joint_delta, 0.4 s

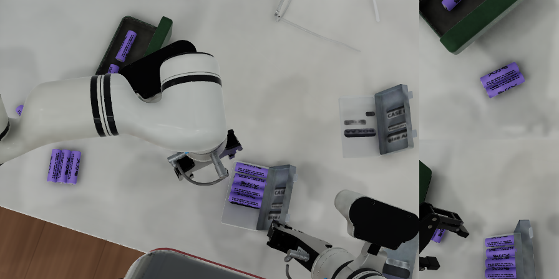R joints -5 105 -137 -117 -159 -59 229, 218 -51 59, 31 46 -83, 5 -88 -47, 9. L joints -52 -109 129 84 130 90 -291, 283 72 65, 1 -4 -100, 68 -73 4, 58. Camera 96 16 1017, 22 6 -97, 28 -96 0

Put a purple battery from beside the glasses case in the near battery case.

R500500500500500500500494 L499502460461510520409501
